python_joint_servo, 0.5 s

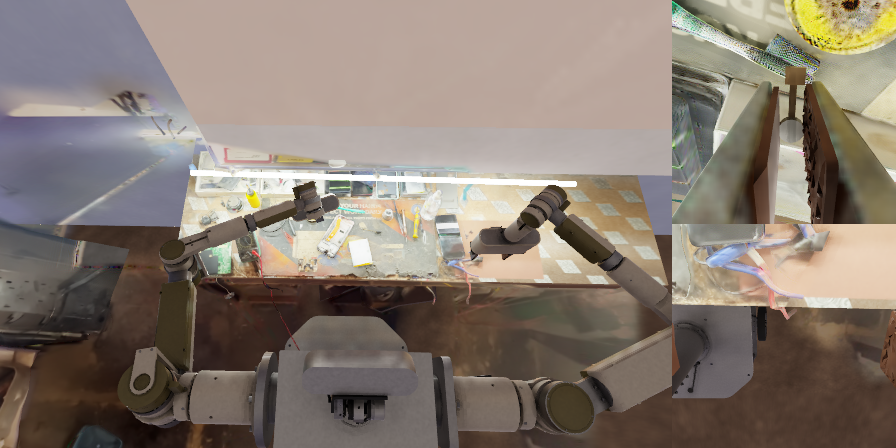R joints 0 24 -109 89 90 42, 385 -403 193, 1 -2 -100, 3 -100 2, 84. L joints 18 79 -73 136 -74 -89, 606 124 56, 50 8 -86, -31 94 -9, 8. Camera 39 23 1314, 36 2 -93, 2 -100 -1
right.servo_j([-0.004, 0.426, -1.911, 1.549, 1.573, 0.741])
right.gripper.move(0.084)
left.servo_j([0.311, 1.381, -1.268, 2.374, -1.283, -1.556])
left.gripper.move(0.008)

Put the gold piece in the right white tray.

left.servo_j([0.365, 1.296, -1.395, 2.732, -1.188, -1.438])
left.gripper.move(0.002)
